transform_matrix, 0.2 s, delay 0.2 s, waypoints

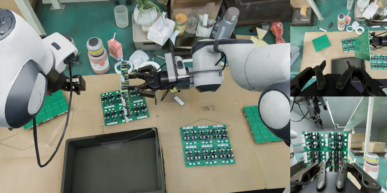R 549 35 230, 1 100 0, 100 -1 0, 48. L 422 221 387, 27 1 -96, 0 -100 -1, 78. Camera 68 10 948, 50 -4 -87, -7 -100 0
right matrix: 0.000 1.000 0.006 0.549 0.000 -0.006 1.000 0.035 1.000 0.000 0.000 0.230; gripper: 0.048
left matrix: 0.964 0.004 0.265 0.422 0.000 -1.000 0.014 0.221 0.265 -0.014 -0.964 0.387; gripper: 0.078

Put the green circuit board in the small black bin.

right matrix: 0.008 1.000 0.006 0.548 0.006 -0.006 1.000 0.035 1.000 -0.008 -0.006 0.229; gripper: 0.008
left matrix: 0.983 0.010 0.184 0.458 0.011 -1.000 -0.006 0.159 0.184 0.008 -0.983 0.387; gripper: 0.077
